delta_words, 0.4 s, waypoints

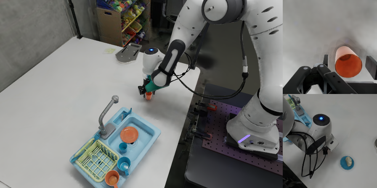R 48 845 708, 0 100 -1, -92 0 -38, 66. Camera 884, 0 76 65, 100 0 0

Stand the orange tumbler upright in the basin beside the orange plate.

R right 1 up 1 away 1 cw 1 close 45
